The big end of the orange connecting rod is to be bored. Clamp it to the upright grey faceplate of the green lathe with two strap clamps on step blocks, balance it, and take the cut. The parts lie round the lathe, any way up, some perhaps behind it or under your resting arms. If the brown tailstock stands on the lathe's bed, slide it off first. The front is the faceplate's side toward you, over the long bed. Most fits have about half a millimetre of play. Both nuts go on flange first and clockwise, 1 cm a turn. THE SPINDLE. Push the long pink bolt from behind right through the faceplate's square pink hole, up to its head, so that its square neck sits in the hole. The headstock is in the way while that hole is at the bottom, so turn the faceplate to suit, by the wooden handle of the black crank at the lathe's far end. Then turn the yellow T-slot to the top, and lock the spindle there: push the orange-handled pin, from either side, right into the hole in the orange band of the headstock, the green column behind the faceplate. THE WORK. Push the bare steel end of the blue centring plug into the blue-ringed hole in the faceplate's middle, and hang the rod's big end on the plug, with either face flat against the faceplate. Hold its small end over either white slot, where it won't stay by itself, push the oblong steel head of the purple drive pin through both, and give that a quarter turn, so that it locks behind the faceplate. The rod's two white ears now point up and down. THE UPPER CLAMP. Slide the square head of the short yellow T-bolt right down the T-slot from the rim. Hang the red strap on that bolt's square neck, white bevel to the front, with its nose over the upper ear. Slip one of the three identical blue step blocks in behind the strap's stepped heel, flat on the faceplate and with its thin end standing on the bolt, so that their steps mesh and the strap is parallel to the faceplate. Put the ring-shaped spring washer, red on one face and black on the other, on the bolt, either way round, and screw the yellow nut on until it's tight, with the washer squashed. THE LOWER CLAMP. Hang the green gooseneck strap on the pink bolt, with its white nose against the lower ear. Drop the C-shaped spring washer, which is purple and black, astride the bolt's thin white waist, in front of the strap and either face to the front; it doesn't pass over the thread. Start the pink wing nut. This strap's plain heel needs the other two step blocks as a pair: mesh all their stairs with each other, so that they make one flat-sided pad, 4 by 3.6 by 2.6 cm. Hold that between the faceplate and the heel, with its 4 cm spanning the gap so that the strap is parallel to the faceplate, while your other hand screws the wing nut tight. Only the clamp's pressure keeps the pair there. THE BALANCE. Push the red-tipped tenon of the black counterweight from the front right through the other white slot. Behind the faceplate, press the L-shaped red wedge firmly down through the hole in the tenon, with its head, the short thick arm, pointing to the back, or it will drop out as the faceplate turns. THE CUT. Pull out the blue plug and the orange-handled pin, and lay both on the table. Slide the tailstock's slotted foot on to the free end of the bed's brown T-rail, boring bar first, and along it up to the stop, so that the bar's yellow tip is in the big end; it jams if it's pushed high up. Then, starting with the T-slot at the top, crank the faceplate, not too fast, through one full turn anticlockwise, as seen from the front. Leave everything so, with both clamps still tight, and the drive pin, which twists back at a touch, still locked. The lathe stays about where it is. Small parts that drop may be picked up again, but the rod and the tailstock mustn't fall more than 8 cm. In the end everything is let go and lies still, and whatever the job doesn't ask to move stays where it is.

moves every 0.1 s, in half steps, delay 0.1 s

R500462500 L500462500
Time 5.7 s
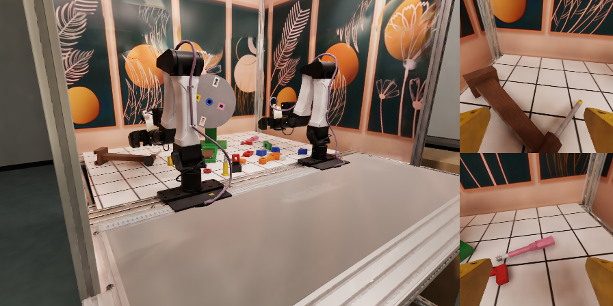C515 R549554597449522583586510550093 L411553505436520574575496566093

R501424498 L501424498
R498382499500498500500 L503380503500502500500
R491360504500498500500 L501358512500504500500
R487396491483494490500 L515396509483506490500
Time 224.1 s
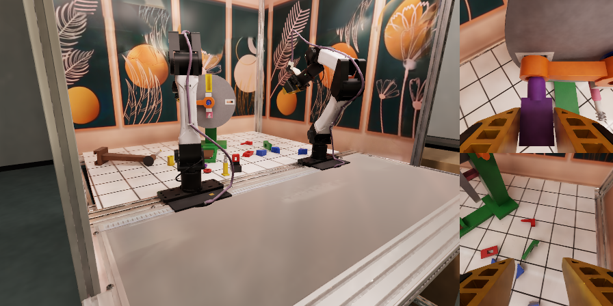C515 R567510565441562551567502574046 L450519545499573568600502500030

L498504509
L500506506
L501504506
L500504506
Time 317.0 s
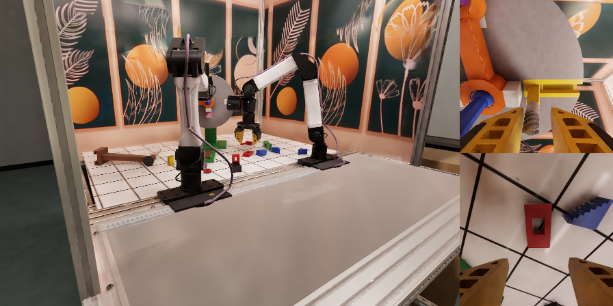C515 R519568537496600501589504455058 L472504550502500600498400500024

R497540495
R499542494
R499536496
R499534496
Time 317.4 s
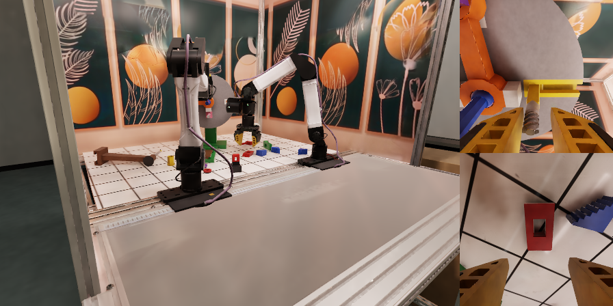C515 R519570536496600501589504455058 L472504550502500600498400500024

R500536498
R501540498
R501542498
R500540498
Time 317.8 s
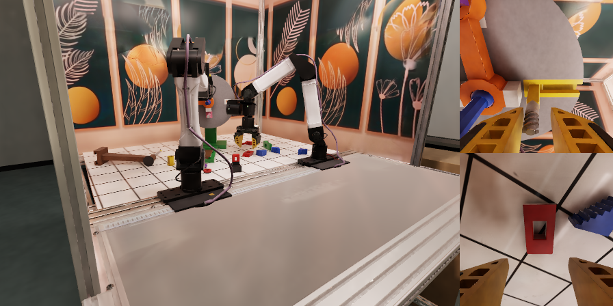C515 R519572536496600501589504456058 L472504550502500600498400500024

R500540498
R500540498
R501542498
R501540498
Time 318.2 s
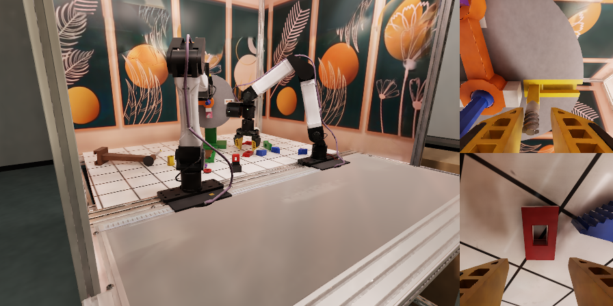C515 R518575536496600501589504456058 L472504550502500600498400500024

R501534498
R501528498
R501524498
R503524497
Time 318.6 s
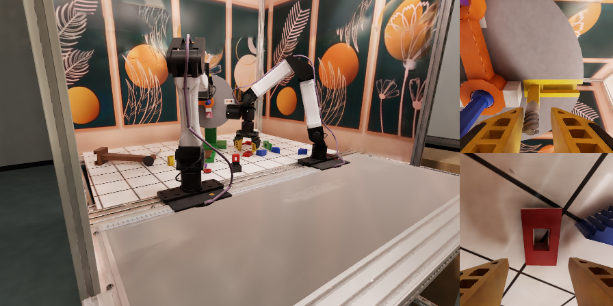C515 R518577536495600501589505456058 L472504550502500600498400500024

R503524497
R505524497
R505520497
R503512497
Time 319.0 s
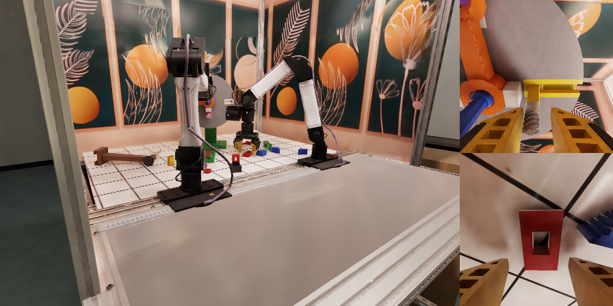C515 R518579536497600501590503456058 L472504550502500600498400500024

hold
hold
hold
hold
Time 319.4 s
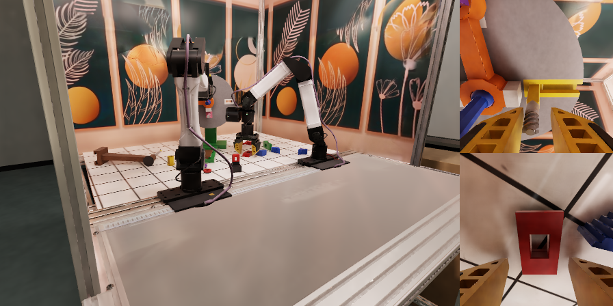C515 R518580536497600501590503456058 L472504550502500600498400500024

hold
R500500500500500500464
R502500500500500500464
R500500500500500500480
R500500500500500500490
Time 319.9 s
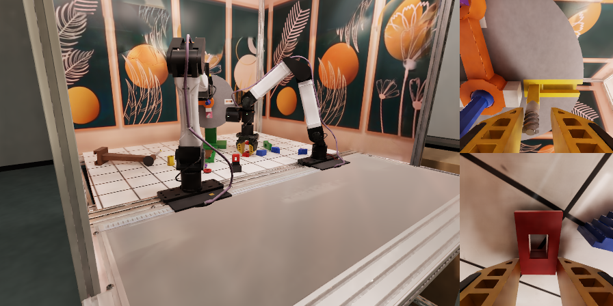C515 R518580536497600501589503455034 L472504550502500600498400500024

R500500500500500500490
R502500500500500500490
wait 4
R500472498 L500500500500500500513
R497444497499500502490 L500500500500500500513
R491416488494498508490 L501500479500500500507
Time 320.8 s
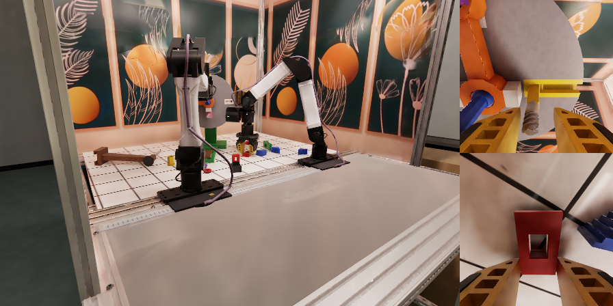C515 R519580536498600501589502455034 L472504550502500600498400500034

R480390480489498513490 L502500460
R473376476487498520490 L500496444
R473372468480496526490 L502474434508500508507
R481378459475494525490 L503468433512502515507
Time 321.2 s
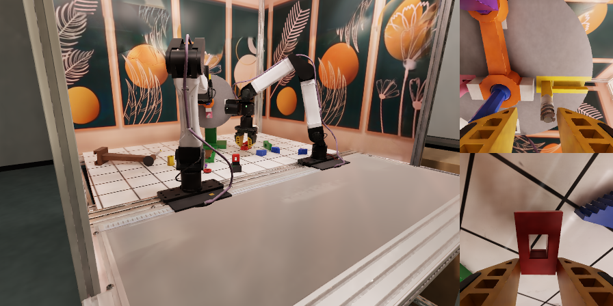C515 R516570535493600498589506456034 L472508546502503600498400503039

R485382456473494525490 L506478434512502524500
R484380454472492528490 L507482447514504531508
R486376452471490532490 L509478454518504539508
R488380454471490532490 L509468463520504538500
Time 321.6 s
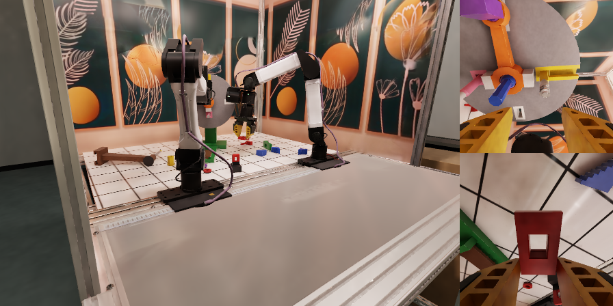C515 R513557530483598488589510456034 L472508537503501600506400501049

R492376454469488533490 L509462465525504541507
R494374454470488535490 L509458465527504543507
R495380458472488534490 L508458467527502541500
R500374461470488537490 L508458467527502543508
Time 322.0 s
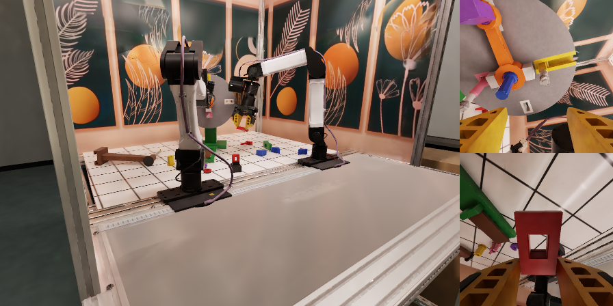C515 R511545523473593476589515457034 L474509534506497600523403496058

R503368464469488539490 L510456466530502546508
R504378468472488536490 L509458469527502541500
R502374467469488541490 L512460466530502546500
R499372465464486544490 L513458464531502550500
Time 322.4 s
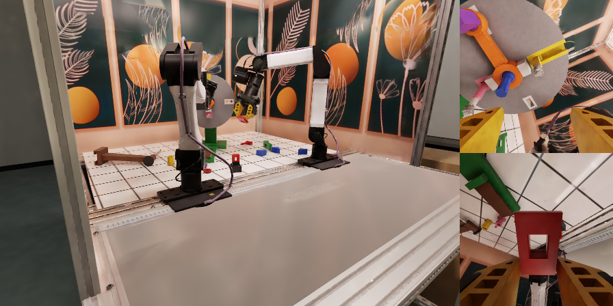C515 R511534519463586464588520457033 L475509531510492599540409488065

R493368467461484549490 L516462459535504555500
R488364468460484554490 L518460456535504557500
R481364468461482557490 L518458456538504558500
R478364471462482559490 L515458455540502558500
